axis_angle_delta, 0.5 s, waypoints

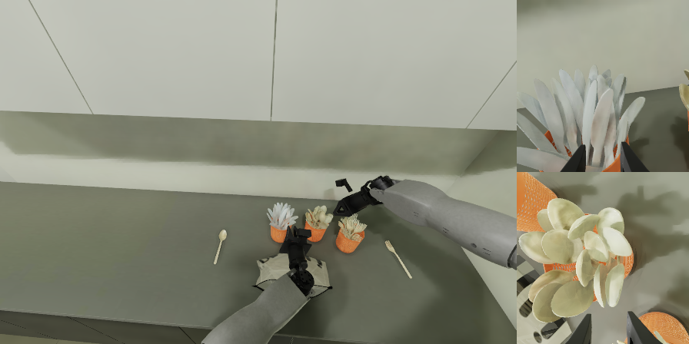R 681 -263 178, 20 46 -87, 56 -78 -28, 23. L 621 -74 147, 100 2 -10, 0 -97 -22, 22. Base. Camera 155 59 864, 74 0 -67, 0 -100 0

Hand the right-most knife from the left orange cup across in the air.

right position: -0.1 0.0 -0.2; rotation: 0.08 0.88 -0.48 0.2; gripper: 2.2
left position: -0.9 -0.9 -0.7; rotation: -0.11 0.76 -0.64 1.4; gripper: 2.2
base: 0.0 0.0 -0.1
